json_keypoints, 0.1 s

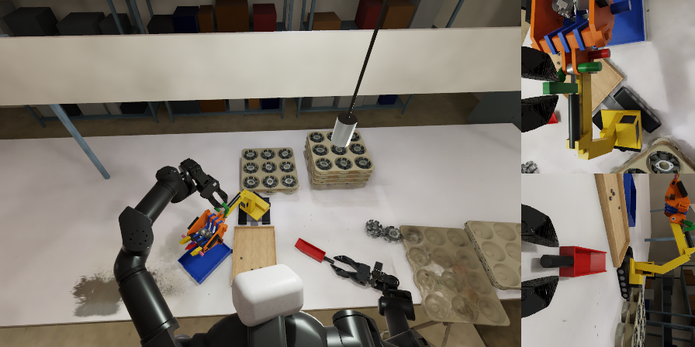R 387 -364 30, 55 79 -25, 82 -57 0, 38. L 565 153 312, -2 -36 -93, 67 -70 25, 16. Camera -57 16 1258, 64 -3 -77, -5 -100 0
{"right": {"points": [320.3, -459.3, 60.4, 362.8, -347.5, 30.1, 410.2, -380.4, 30.1]}, "left": {"points": [567.6, 196.1, 424.2, 577.2, 140.3, 316.8, 552.8, 165.7, 307.6]}}

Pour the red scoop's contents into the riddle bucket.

{"right": {"points": [320.1, -459.3, 60.3, 362.6, -347.4, 30.0, 410.3, -380.6, 30.0]}, "left": {"points": [575.6, 201.0, 425.1, 580.6, 150.7, 315.8, 567.2, 164.6, 310.6]}}
